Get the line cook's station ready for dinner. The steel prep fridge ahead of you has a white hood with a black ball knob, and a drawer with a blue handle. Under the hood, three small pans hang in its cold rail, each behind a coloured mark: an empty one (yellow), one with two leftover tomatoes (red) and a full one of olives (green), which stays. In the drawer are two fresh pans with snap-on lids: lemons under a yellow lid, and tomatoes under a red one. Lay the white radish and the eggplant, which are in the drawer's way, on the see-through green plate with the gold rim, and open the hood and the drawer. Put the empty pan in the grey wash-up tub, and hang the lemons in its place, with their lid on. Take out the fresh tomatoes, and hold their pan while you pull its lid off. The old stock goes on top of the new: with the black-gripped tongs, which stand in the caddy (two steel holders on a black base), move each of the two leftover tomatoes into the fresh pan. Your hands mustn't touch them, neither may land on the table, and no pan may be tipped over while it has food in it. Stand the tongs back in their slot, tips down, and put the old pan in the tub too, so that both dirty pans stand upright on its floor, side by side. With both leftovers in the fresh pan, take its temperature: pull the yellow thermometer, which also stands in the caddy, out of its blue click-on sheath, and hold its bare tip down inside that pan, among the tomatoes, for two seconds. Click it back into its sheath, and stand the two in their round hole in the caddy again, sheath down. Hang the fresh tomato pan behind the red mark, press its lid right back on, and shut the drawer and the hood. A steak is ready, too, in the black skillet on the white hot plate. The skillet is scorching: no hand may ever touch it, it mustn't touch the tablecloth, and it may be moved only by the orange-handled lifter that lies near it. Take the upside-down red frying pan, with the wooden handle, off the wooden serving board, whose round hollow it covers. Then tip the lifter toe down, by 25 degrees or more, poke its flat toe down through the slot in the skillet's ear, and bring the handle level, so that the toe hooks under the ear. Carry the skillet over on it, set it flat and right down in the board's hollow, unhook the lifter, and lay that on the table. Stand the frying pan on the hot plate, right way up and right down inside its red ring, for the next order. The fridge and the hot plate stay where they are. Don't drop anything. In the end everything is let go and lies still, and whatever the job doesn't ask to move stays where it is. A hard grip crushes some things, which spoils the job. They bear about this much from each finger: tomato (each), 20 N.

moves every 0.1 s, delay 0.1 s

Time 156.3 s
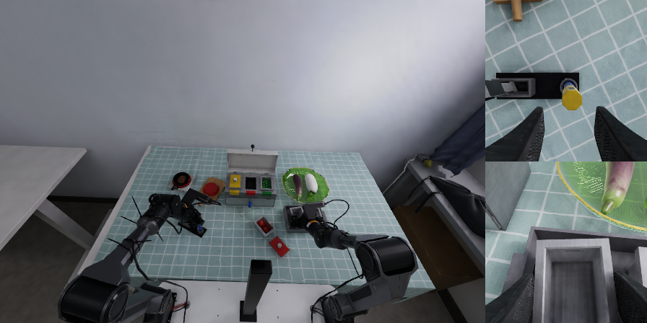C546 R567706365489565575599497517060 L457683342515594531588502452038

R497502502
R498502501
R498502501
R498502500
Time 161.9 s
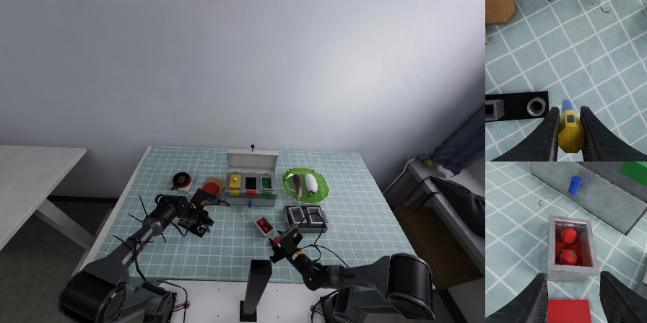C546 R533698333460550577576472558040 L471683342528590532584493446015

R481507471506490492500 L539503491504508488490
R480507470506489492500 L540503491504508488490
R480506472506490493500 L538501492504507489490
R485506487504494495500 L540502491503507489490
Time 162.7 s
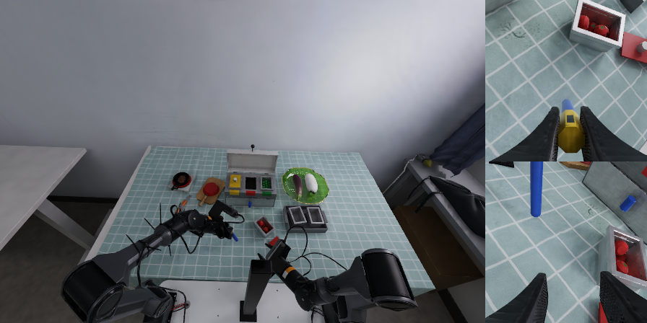C546 R523701323452548573562460567040 L495687333555579529570475433015

R499503502 L536504491502507490490
R499502502 L525502494502505493490
R499502502 L521501495502504495490
R499502502 L519501495502504495490
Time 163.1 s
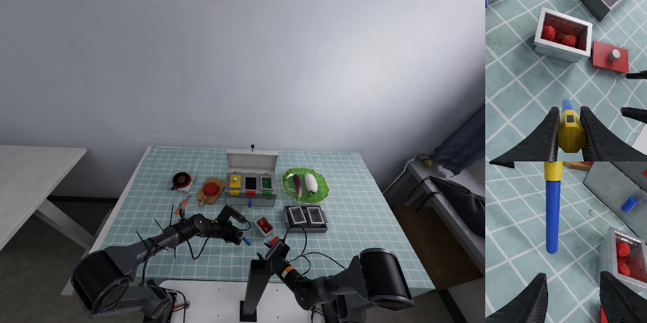C546 R523701323452548573562460567040 L504689330563573526563470429015

R500502501 L519502495501504495490
L517502495501504496490
L515501496501504496490
L513501496501503497490
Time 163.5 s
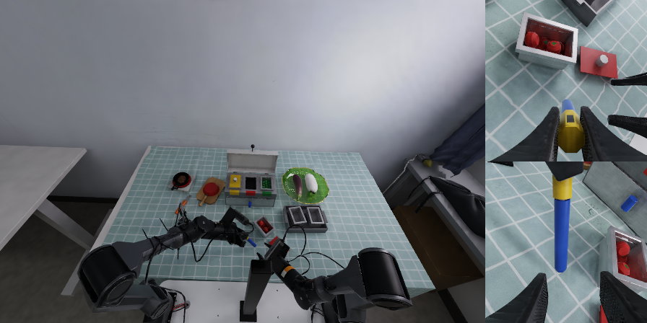C546 R523701323453549574562460567040 L509690329568569524560468427015

L512500495501503497490
L512500495501503497490
L512501495501503497490
L510500496500503498490
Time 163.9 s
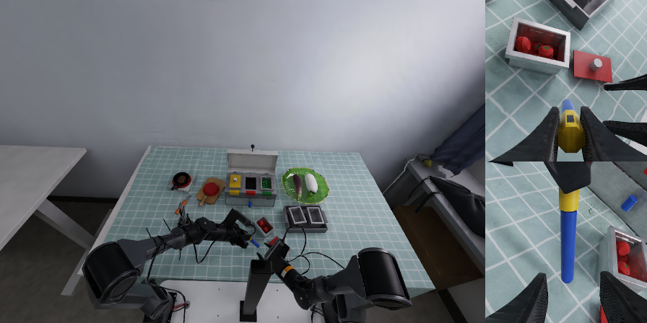C546 R523701323453549574563460567040 L511691328570567524558467425015

L507499497
L505499498
L505498498
L505497498
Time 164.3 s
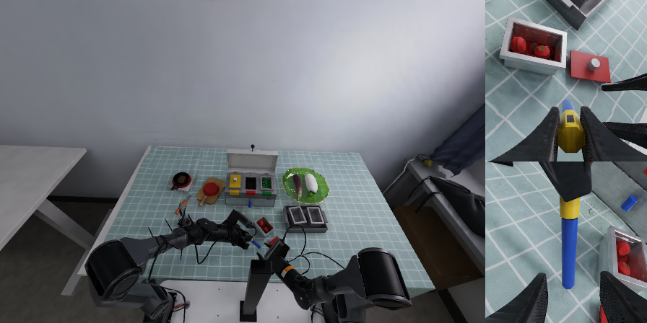C546 R523701323453549574563460567040 L512691328570567524557467425015

L505497498
L505497498
L504497498
L503497499
L502498499
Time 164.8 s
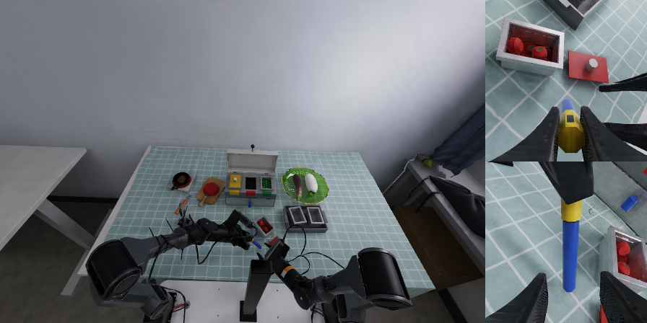C546 R523701323453549574563460567040 L513691328570567523557467424015

hold
hold
hold
hold
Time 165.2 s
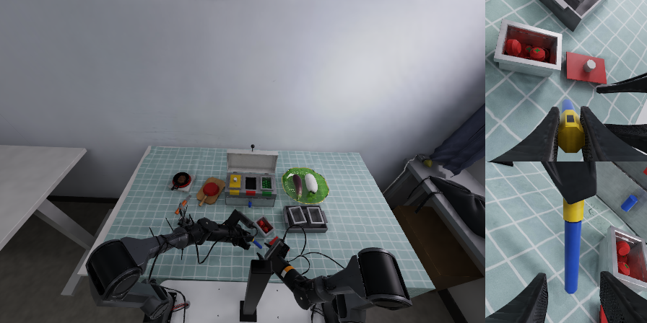C546 R523701323453549574563460567040 L513691328571567523556466424016

hold
R495503506501502503500
R490506512501503505500
R491505511501503505500
R491504510500501504500
R492504510
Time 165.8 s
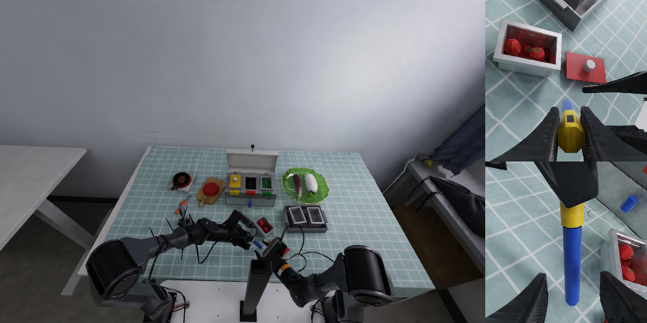C546 R520704327453546575566462564040 L513691328571567523556466424016

R493505509
R494504508
R496502505
R496502505
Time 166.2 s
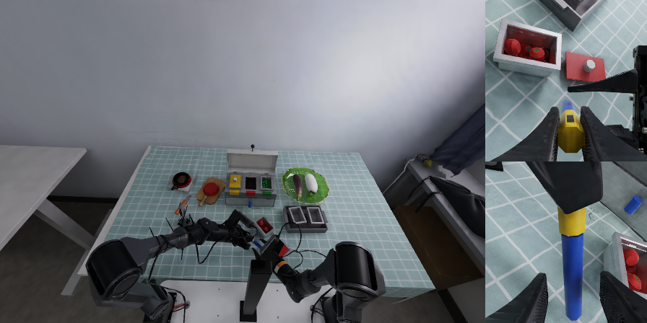C546 R518705330453546575566462565040 L513691328571567523556466424016

R496503506
R496503506
R496502505
R497501504
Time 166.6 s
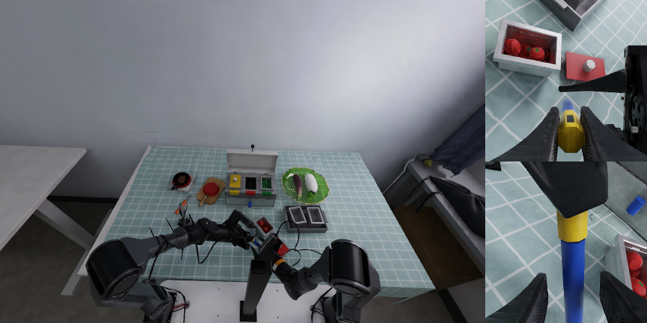C546 R517706331453546575566462565040 L513691328571567523556466424016

R498500502
hold
hold
hold
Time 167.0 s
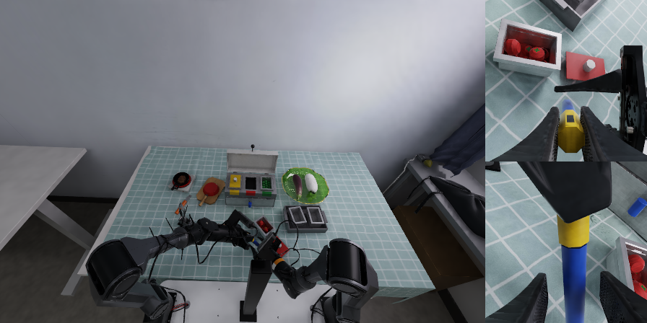C546 R516707332453546575566463565040 L513691328571567523556466424016

R500500500501500500494
R500500500501500500494
R500500500500500500487
R500500500500500500487
R500500499500500500487
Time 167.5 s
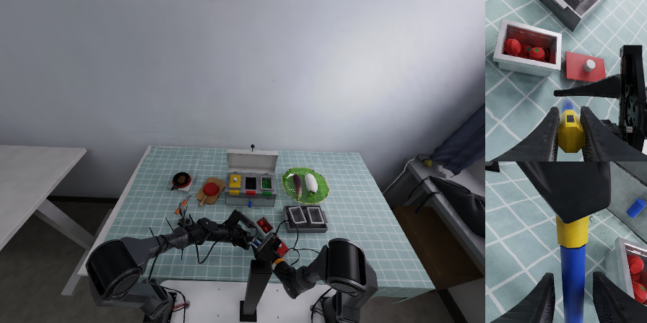C546 R517707332453546575566462564023 L513691328571567523556466424016

R500500500500500500487
R500500500500500500489
R500500500500500500491
R500500500500500500495
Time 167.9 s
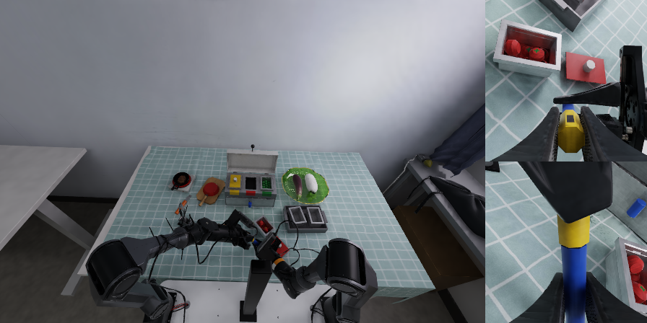C546 R516706332453546575566462565013 L513691328571567523556466424016

R500500500500500500495
R500500500500500500495
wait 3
L498489501502501498490
L496477502503501497490
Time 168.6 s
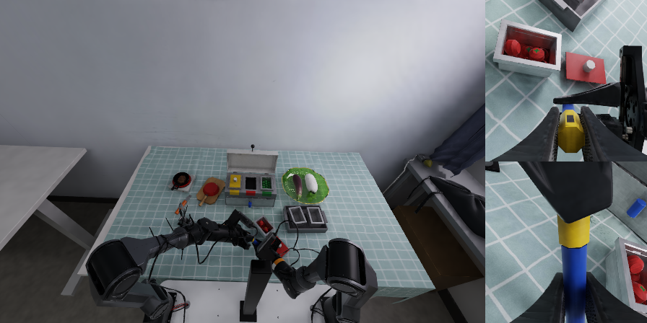C546 R516706332453545575566462565013 L513690328571567523556467424016

L490470502503501498490
R503503499 L486466501
R505506498 L485465500
R504505498 L484467501
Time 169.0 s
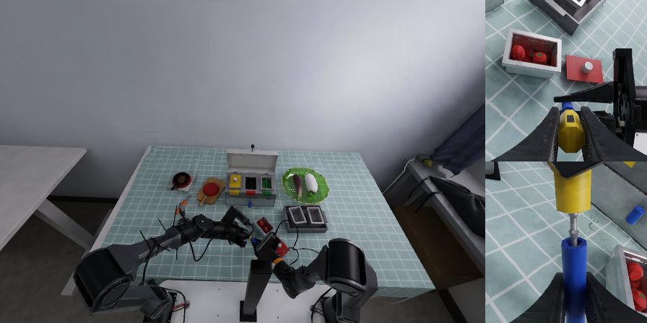C546 R515705333452544576567462564013 L509683328571566523555468423015

R503504499 L483467501500499499490
R502502499 L482468501
L482468502
L482470501
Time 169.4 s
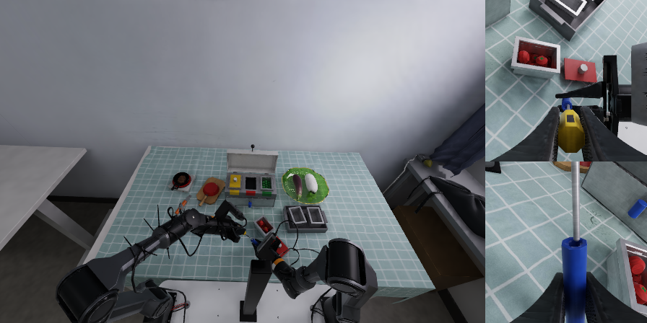C546 R516707332453546575566462565013 L504673328572566522554467422015

L496489510500500504490
L511506518499503507490
R500498501 L513511518499502507490
L517512521500503507490
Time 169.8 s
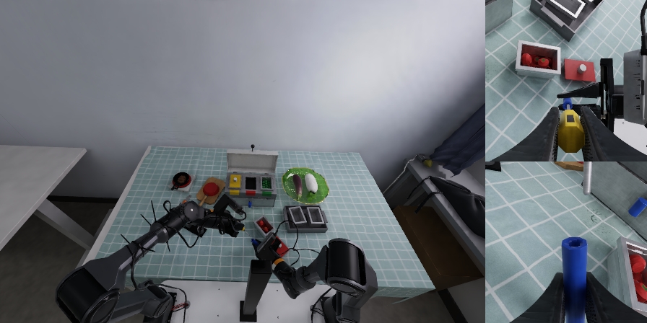C546 R516707332453546575566462565013 L504672331569570518553469421016

L521509525501505508490
R500498501 L525509530502506509490
L526510530501507510490
L525511528501507511490
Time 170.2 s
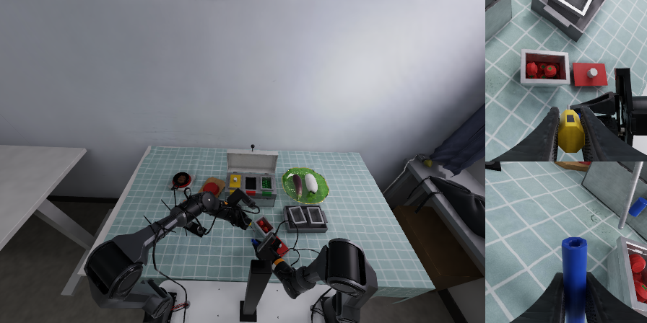C546 R516707332453546575566462565013 L512675339563576515550475417016

L523510525500507510490
L516507518500505507490
L513506515500504506490
L512505514501504505490
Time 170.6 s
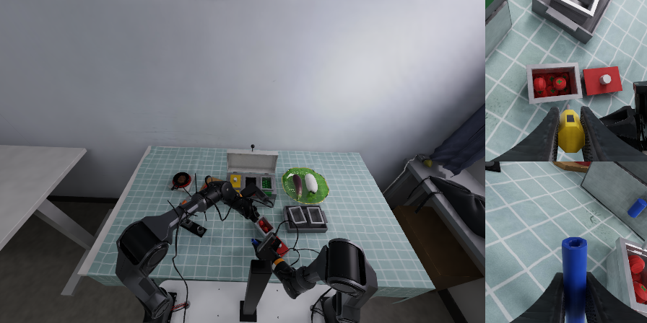C546 R516707332452546575566462565013 L519678346556583510546479413016

L512504513501503505490
L511503511501503504490
L509503509500502503490
L505504506
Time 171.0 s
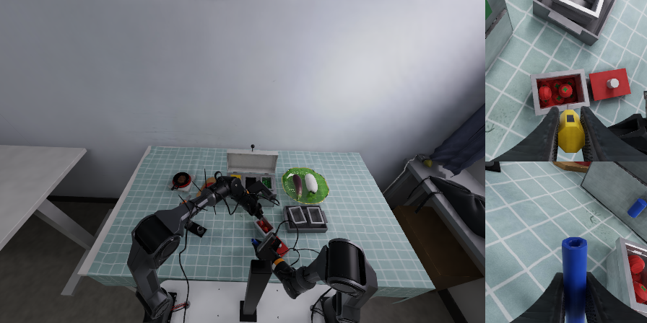C546 R516707332452546575566462565013 L522680349552585508543482411016

L502507504
L501508503
L501509503
L501508503
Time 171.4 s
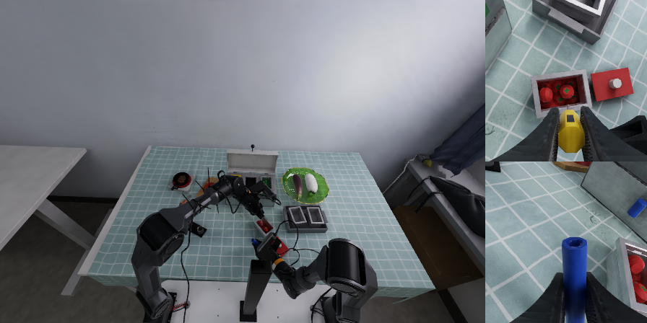C546 R516707332452546575566462565013 L522682349550586506543482412016

L502505504
L502502504
L502501503
L502501503
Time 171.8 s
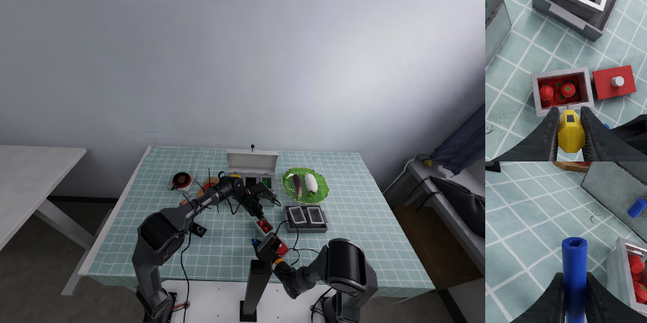C546 R516707332452546575566462565013 L522683349550587506543482411016

L502501504
L502500503
L502500502
hold
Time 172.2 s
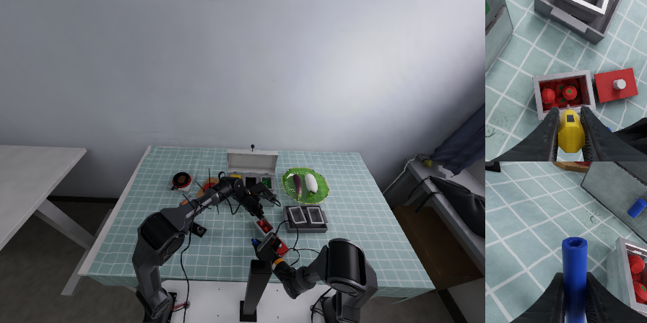C546 R516707332452546575566462565013 L523683350551586508543482411016

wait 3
L500503500
L501506499
L502508499
L502507499
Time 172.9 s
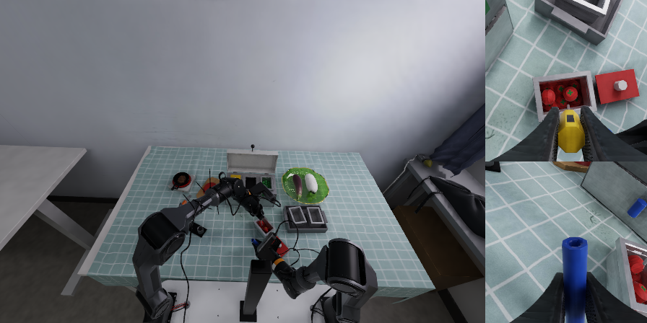C546 R516707332452546575566462565013 L523685350551586508543482412016

L502506499
L501507499
L501507499
L501508500
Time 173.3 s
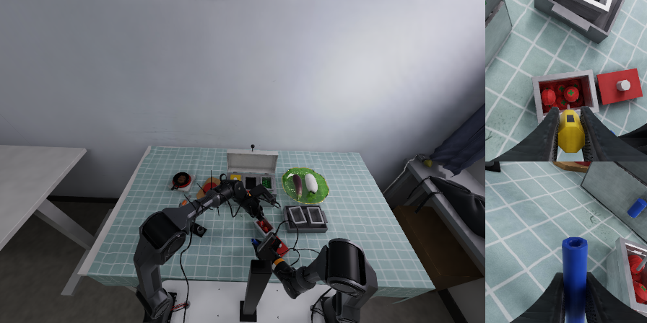C546 R516707332452546575566462565013 L523687350551586508543482412016

L501508500
L501507500
L501507499
L501507499
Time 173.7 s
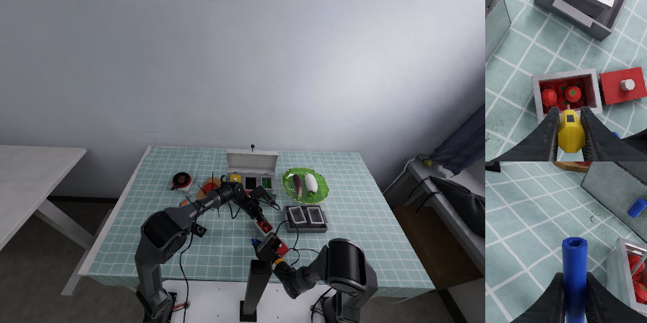C546 R516707332452546575566462565013 L523690350551586508543482412016

L501507499
L501507499
L501507499
L501507500
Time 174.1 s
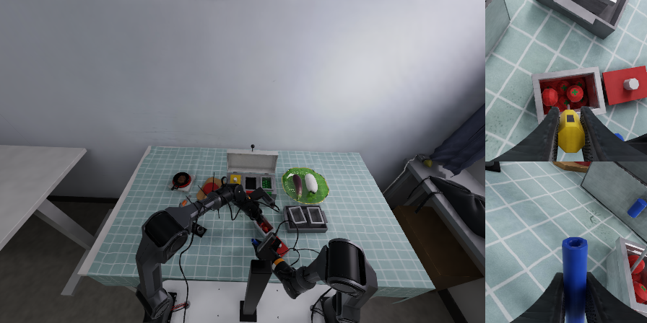C546 R516707332452546575566462565013 L523692350551586508543482412016

L501507500
L501505499
L500500500
hold
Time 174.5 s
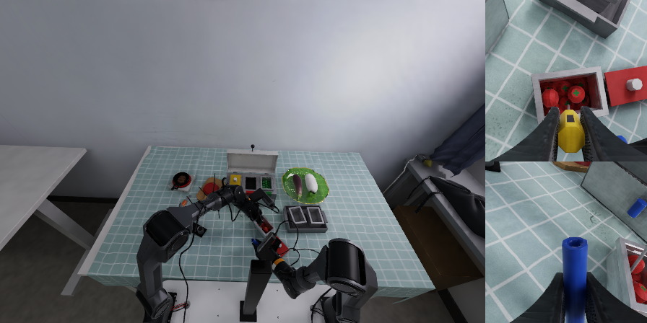C546 R516707332453546575566462565013 L523693350551585508543482412016

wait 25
L501487500501500499490
L501474501502500498490
L501470501
L499469502
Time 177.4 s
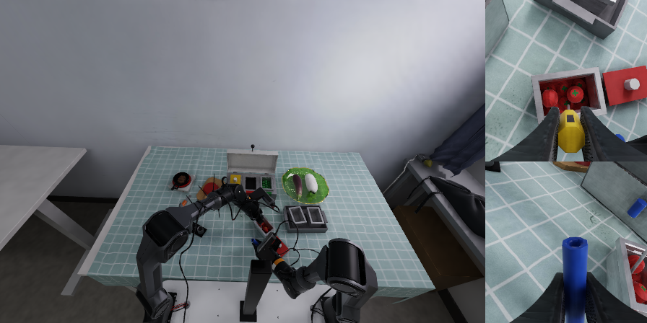C546 R516707332453546575566462565013 L523690350551585507542482411016

L499472502
L498475501
L486482497500496498490
L474489493499494496490
